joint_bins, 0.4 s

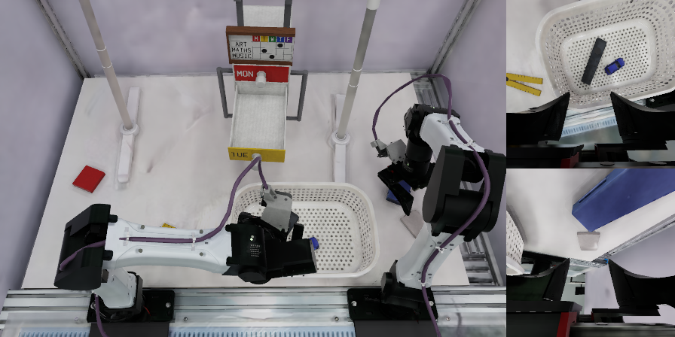R joints -11 102 71 -69 9 -39, 236 -400 79, -20 -11 -97, 48 -88 0, 80. L joints -87 93 72 -54 -39 -68, 103 -19 134, 64 -16 -75, -24 -97 0, 83. Camera -175 0 944, 51 2 -86, 0 -100 -2

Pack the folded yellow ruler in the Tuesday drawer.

128 128 128 128 128 128 230 127 121 129 88 132 79 238
